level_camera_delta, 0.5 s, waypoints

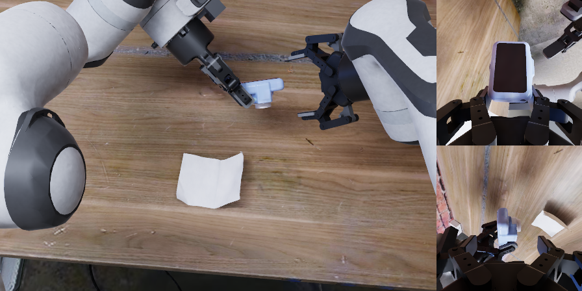R 132 805 467, -63 73 28, 18 48 -86, 85. L 42 869 481, 68 44 -58, 10 -85 -52, 49. Camera 1047, 0 91 41, 100 0 0

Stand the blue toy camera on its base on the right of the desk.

R466527505503501504499 L499489499495500501460
